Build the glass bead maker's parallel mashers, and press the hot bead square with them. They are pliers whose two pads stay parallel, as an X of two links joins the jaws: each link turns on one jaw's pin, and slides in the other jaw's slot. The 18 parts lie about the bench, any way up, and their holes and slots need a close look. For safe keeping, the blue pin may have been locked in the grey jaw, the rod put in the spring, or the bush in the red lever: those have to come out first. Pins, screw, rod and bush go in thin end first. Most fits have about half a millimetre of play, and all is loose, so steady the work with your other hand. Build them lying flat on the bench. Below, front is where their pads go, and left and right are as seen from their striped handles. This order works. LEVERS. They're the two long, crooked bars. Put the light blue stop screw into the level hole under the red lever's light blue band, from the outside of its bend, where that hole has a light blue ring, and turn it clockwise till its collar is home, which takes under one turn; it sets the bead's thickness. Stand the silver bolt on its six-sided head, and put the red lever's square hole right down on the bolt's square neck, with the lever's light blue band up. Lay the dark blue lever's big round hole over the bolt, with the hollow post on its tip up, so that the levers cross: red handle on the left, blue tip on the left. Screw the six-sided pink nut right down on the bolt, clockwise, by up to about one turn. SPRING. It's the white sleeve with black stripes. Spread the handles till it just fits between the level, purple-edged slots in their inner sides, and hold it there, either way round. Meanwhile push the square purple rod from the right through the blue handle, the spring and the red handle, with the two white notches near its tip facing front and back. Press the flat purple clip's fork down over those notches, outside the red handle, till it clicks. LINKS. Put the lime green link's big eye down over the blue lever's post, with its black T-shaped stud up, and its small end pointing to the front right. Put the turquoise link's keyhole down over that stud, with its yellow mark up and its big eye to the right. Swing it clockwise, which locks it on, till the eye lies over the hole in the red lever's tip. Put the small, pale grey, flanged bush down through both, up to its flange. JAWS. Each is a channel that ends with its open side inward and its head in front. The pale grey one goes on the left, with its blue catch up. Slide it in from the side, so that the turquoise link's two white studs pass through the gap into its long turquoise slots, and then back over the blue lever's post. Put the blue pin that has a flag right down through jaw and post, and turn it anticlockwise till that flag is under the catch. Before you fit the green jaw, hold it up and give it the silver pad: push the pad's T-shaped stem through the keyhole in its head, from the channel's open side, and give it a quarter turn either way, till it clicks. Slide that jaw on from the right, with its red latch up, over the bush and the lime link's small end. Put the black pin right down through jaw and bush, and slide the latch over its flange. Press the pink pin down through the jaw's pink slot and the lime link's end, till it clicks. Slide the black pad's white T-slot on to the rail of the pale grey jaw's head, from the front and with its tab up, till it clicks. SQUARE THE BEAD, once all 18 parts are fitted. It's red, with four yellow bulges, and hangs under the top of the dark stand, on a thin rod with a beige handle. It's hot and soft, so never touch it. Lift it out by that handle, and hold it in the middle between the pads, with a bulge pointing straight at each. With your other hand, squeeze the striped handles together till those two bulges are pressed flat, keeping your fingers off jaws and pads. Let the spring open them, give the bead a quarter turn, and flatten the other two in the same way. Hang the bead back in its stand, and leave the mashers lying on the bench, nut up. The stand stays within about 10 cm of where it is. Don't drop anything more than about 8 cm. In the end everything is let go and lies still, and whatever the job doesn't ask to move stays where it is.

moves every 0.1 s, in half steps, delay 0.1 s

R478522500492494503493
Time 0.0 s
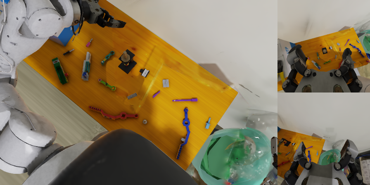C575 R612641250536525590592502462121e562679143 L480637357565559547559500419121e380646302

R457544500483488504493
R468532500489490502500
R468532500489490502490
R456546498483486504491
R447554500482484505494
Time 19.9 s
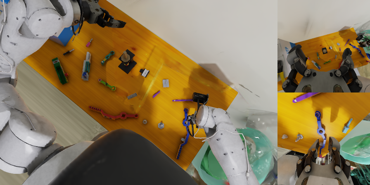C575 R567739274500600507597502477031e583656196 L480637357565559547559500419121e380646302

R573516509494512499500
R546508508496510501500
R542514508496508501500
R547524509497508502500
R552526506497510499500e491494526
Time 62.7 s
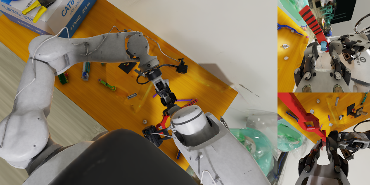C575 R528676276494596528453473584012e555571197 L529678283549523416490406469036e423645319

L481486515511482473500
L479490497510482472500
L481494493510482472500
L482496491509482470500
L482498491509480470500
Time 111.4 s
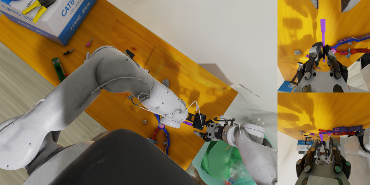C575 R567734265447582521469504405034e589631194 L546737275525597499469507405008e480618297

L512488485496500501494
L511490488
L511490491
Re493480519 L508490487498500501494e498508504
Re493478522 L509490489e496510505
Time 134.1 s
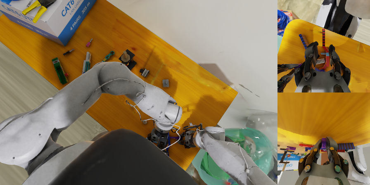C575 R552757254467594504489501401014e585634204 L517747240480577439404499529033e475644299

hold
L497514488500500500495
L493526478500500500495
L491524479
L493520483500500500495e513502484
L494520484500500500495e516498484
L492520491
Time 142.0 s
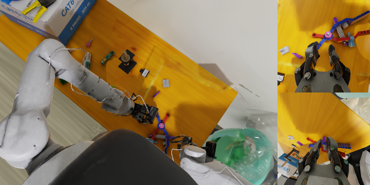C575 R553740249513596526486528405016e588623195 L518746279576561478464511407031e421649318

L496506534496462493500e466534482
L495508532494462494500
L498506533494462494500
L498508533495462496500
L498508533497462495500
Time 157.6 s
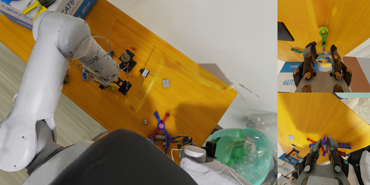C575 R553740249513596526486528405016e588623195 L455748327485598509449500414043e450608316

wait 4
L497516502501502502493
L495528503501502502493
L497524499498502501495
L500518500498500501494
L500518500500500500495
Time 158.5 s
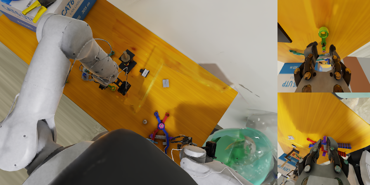C575 R553740249513596526486528405016e588623195 L454752328484598509448500414036e451611317

L499520498
L502514499
L503512498
L503512498
L502514499
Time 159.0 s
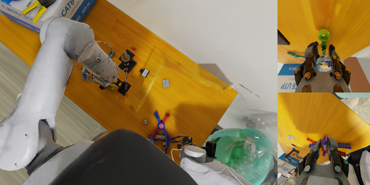C575 R553740249513596526486528405016e588623195 L453756328484598509449500414032e451615317

L503514501
L502510499
L503504498500502500476
L503502498500500500476
L503502498500500500487
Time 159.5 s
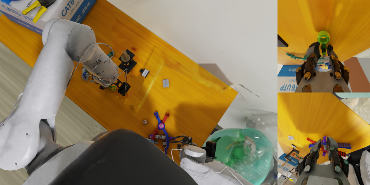C575 R553740249513596526486528405016e588623195 L453758328484598509448500414021e452617317

L503502498500500500491
L502502499500500500491
L502502499500500500491
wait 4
L508474497500504500490
L511446495500506500490
L532452490500522500490
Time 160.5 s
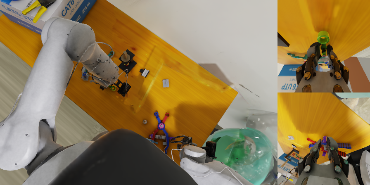C575 R553740249513596526486528405016e588623195 L454755327484598509447499415019e452615317

L548472482500534500490
L559484473500538500490e526488485
L560488474499538498490e524490486
L560490472499538498490
L559490473500538500490
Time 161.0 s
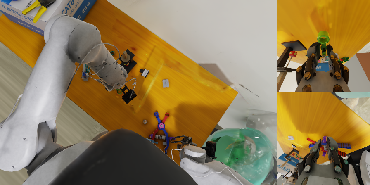C575 R553740249513596526486528405016e588623195 L466749323488598514424500435019e458608313

L559490473500538500490
L560492474500538500490
L560494474500540500490e525500483
L560496474500540500490e522502486
L560498474499536498490
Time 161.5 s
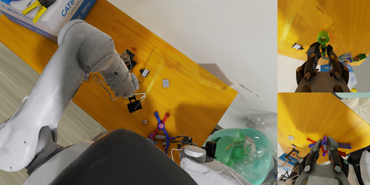C575 R553740249513596526486528405016e588623195 L481747316493598517406499466019e467607307

L560500472499538498490
L559500473500538500490
L559500473500538500490
L560502474500538500490
L557504474500538500490
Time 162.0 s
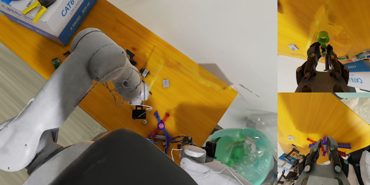C575 R553740249513596526486528405016e588623195 L497747310500598518400500500019e474608301

L557504474500538500490e517512486
L557504474500538500490e513514491
L560506472499536498490
L560508472499538498490
L559510473500538500490
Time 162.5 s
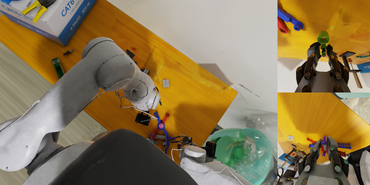C575 R553740249513596526486528405016e588623195 L512748303506598517406500535019e480611297

L557510474500536500490e512526492
L534506487502522499490e495520511
L530508484499516498490
L533508485500522500490
L535508484500522500490
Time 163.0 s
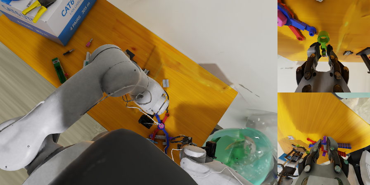C575 R553740249513596526486528405016e588623195 L523750298511598514418500558019e482615294

L520506494500512500490e493518512
L516504494500510500490e488518518
L518504491499510498490
L518504491500510500490
L514504493500508500490
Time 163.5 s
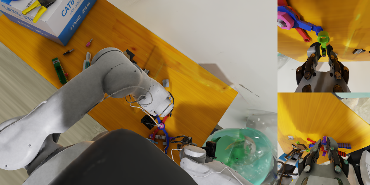C575 R553740249513596526486528405016e588623195 L528751295513598513427501568019e483618294

L511504495500508500490e492514510
L509504496500508500490e490516514
L512504492497506499490
L511502495500506500490
L508500497
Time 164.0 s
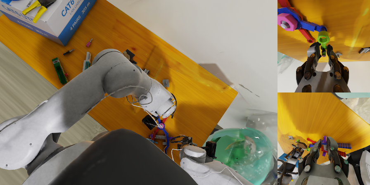C575 R553740249513596526486528405016e588623195 L531752294514598512432501573019e482621295

Le494506506
Le494506509
hold
hold
hold
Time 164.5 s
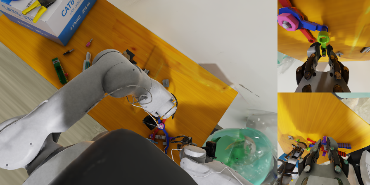C575 R553740249513596526486528405016e588623195 L532752293514598512433500574019e482622295

hold
L499508503500500500504
L499516503
L498514501
L499512498
L499514498e491522511
L499512498e487520513
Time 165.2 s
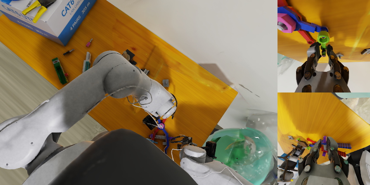C575 R553740249513596526486528405016e588623195 L532754294514598512433500574019e482624295

L499510498
L502510499
L502514499
L499512498
L499506498
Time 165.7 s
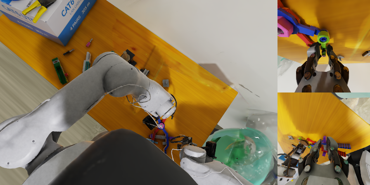C575 R553740249513596526486528405016e588623195 L532757294514598512432501574019e481628297

L499504498e494508506
L498504497e494508506
L498504497
L496504498
L496504498
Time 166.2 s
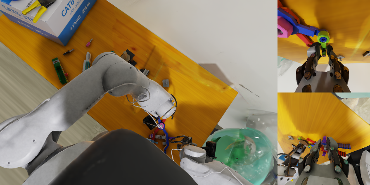C575 R553740249513596526486528405016e588623195 L532757294514598512432500574019e480629297

L498504497
L498504497
L496504498
L496504498
L496504498
L496504498
L496504498
L496504498500500500514
L496504498500500500505
L498502497
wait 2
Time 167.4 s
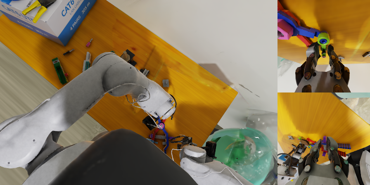C575 R553740249513596526486528405016e588623195 L532758294514598512432500574024e480629298

hold
hold
L500496500500500500512
L499492498500500500512
L496468498500498500508
L495444496
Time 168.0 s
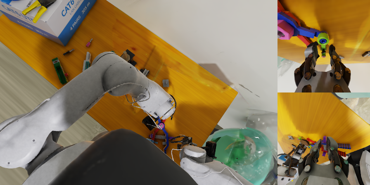C575 R553740249513596526486528405016e588623195 L531757293513598512432500574035e480628298

L487430509497486499500
L478430522496470501500
L475432531497464502500e452458540
L474432529496464501500e452458537
L473434528494464499500
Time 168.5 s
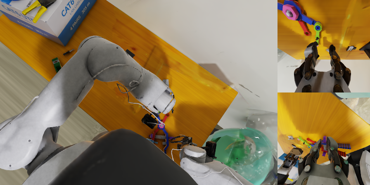C575 R553740249513596526486528405016e588623195 L525741298509599512418500557036e472616305

L473434532497464499500
L475436531497462499500
L474436529496462501500
L472440531496464501500e468446502
L475444534497464499500e472442495
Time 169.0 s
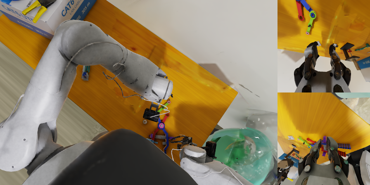C575 R553740249513596526486528405016e588623195 L517725305503599510403501526036e460606311

L471448539498464501500
L470452537497462499500
L470458534497462499500
L470462534497462499500e473460492
L470466534497462499500e476460490
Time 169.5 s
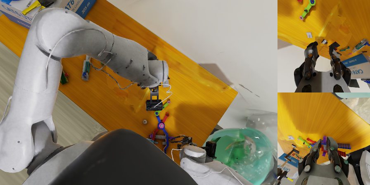C575 R553740249513596526486528405016e588623195 L509714313500600507400501491036e452596311

L468468538497464499500
L468474538496464498500
L468476536496462498500
L470480534497462499500
L470484534499462498500
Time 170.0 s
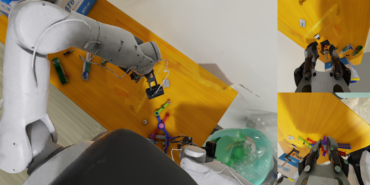C575 R553740249513596526486528405016e588623195 L501707321499600502409500458036e444589311

L470488537498462497505
L466490535498462497505
L467492537498462497500
L467494534498462497500
L468498536498460497500
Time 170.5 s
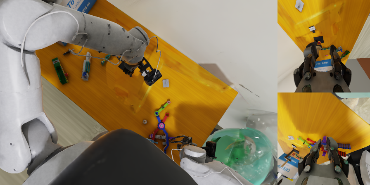C575 R553740249513596526486528405016e588623195 L493705329501600499429500430040e437587311

L468500536498462497500
L468504536498462497500
L468506536498462497500
L468508536499462496500
L468510536499462496500
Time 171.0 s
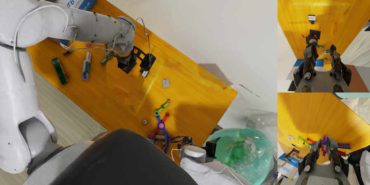C575 R553740249513596526486528405016e588623195 L485706336505600498458500409040e430588313

L467514534499462496500
L467518534501460497500e462522511
L465524533499460498500e461528514
L470526530498462494500
L471530532499462496500
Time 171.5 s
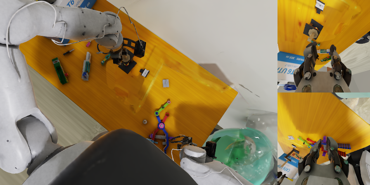C575 R553740249513596526486528405016e588623195 L477710345509600500492500400040e422592315

L466536532499462496500
L465540531499462496500
L465544531499462496500
L465548531502462496500
L463552532502462496500e476544511
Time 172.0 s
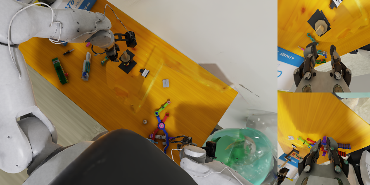C575 R553740249513596526486528405016e588623195 L469719353513599504526500403040e417599317

L464556529501462497500e479550512
L470558530499460496500
L471560529502462496500
L468562531502464496500
L478540517501478497500
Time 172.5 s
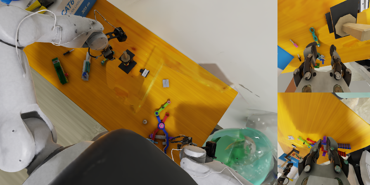C575 R553740249513596526486528405016e588623195 L461734360514598510558500418040e414610320

L480534516502480499500
L485534520501476497500
L481538518502478499500
L487524513502486499500e494526502
L492518510502490499500e491522501
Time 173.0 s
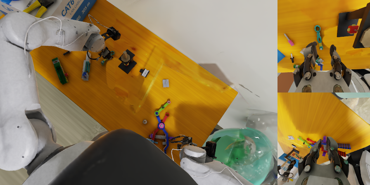C575 R553740249513596526486528405016e588623195 L456743364514598514572500431040e414617321

L492518513502488499500
L492518510501488497500
L492514510502492499500
L494512509500492500500
L496510508500492500500
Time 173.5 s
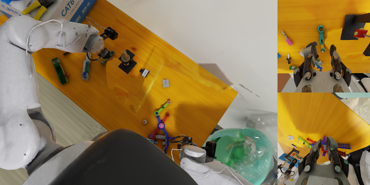C575 R553740249513596526486528405016e588623195 L454747366513598515578499437040e414621321

L497510507502494499500
L497510507502494499500
L498508504
L501504504
hold
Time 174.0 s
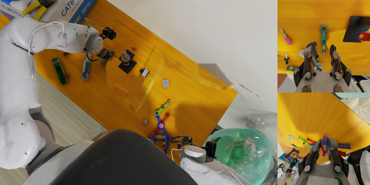C575 R553740249513596526486528405016e588623195 L452749367513598516581499441040e414623322

L504498502
L504498499
L503498501
L504498502
hold
hold
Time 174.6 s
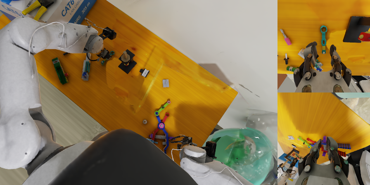C575 R553740249513596526486528405016e588623195 L453749368513598516581499441040e414623322

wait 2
L501512502500500500493
L502520503500500500493
L501524502
L501518502497500499500
L500516500497500499495
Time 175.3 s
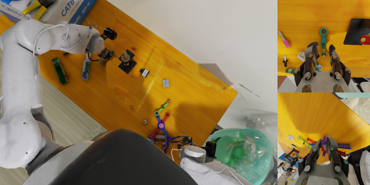C575 R553740249513596526486528405016e588623195 L454752369513598516581499441034e416626322

L497516499498500501495
L499516498
L500514500
L500512500
L499508498500500500479
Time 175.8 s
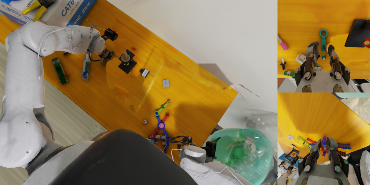C575 R553740249513596526486528405016e588623195 L454755369513598516581499441029e418628322

L501504497500500500479
L499502496500500500489
L499502496498500501491
L498502497498500501492
L498502497500500500492
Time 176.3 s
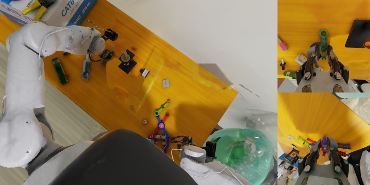C575 R553740249513596526486528405016e588623195 L454756369513598516581499441018e419629322

hold
L496502498
L496502498
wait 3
L497472495
L497442492497500502490
L506418469493504504490
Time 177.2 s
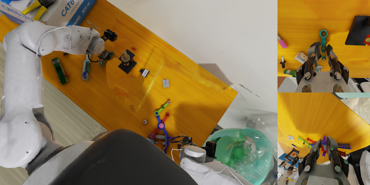C575 R553740249513596526486528405016e588623195 L453753367512598514581499441018e416626322

L509410441488506508490
L506410423484508508490
L508410425486508507490e445452479
L509414424486508507490e444462477
L519416420484508506490
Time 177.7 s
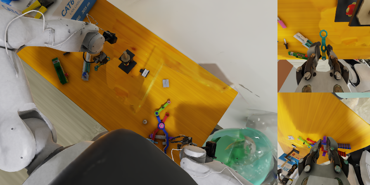C575 R553740249513596526486528405016e588623195 L451733350502600501578499437018e406612318

L526420420486512504490
L528424416488514503490
L531444428491514501490
L538460441493514497490e492494496
L537466444493514497490e496500498
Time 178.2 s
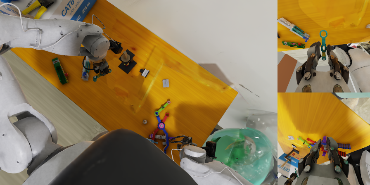C575 R553740249513596526486528405016e588623195 L456716328497599488570494429018e401604315

L527478465496508498490
L533486466498510497490
L546486457498514494490
L554486447497518492490
L535492467498512494490
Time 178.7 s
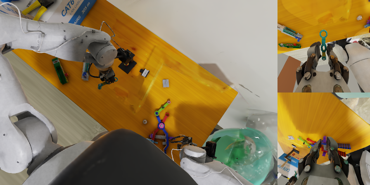C575 R553740249513596526486528405016e588623195 L465712316498599484562489422018e403604316

L538500470498512494490
L552506463500516493490
L562506456501520490490
L542504472500512493490e524512510
L544510475502512492490e527518511
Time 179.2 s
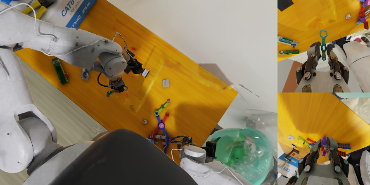C575 R553740249513596526486528405016e588623195 L476712307501599483551485415018e412603318

L557518474503516491490
L565522468504518488490
L544514480502512492490
L542520484503512493490
L559528487507514488490
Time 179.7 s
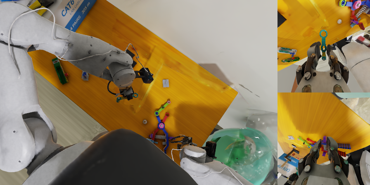C575 R553740249513596526486528405016e588623195 L487717301507599484539483409018e421607320

L566532480507518488490e552532509
L543522488504512492490e532526505
L544524490504510492490
L558534493508514487490
L566538487508516487490
